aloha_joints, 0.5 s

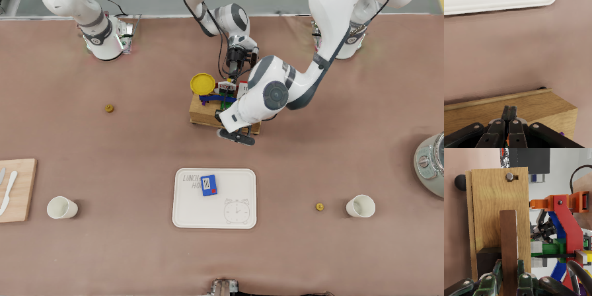R joints 78 53 14 -99 -91 77 64, 268 31 93, 99 -14 0, 0 0 100, 18. L joints -39 28 -6 -104 -30 135 -12, 434 7 136, -20 -37 -91, -13 -91 39, 0. Camera 852 20 1050, -33 -2 -94, -1 100 -2
[-0.681, 0.483, -0.104, -1.810, -0.531, 2.352, -0.209, 0.00, 1.363, 0.923, 0.250, -1.730, -1.594, 1.338, 1.119, 0.22]

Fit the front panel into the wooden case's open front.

[-0.682, 0.514, -0.097, -1.767, -0.521, 2.327, -0.214, 0.00, 1.365, 0.923, 0.249, -1.724, -1.591, 1.332, 1.112, 0.00]
